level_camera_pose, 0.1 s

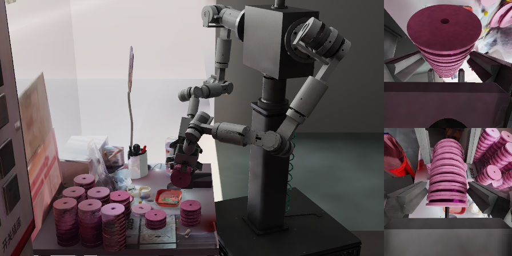R -37 824 1821, -16 74 -65, -98 -19 3, 74. L -42 832 1760, -13 72 68, -98 -20 2, 74. Camera 1020, 0 34 94, 100 0 0
R491706705484574435402481503074 L490708690487572568402480502074

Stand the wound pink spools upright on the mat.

R491706702483574435402481503066 L489708687487572568402480503069
